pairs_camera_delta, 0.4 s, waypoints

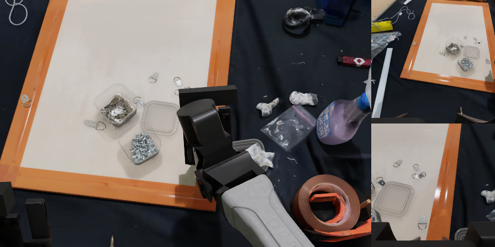R 38 41 839, -5 -34 94, 100 -8 2, 33. L -227 153 601, -4 -41 91, 100 -4 3, 74. Camera 836, 0 -42 -91

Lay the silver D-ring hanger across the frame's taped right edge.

R: position x=-1 y=+6 z=+12 rotation rx=-0.8 ry=+0.8 rz=+0.3 grip=+1 | L: position x=+0 y=+0 z=+0
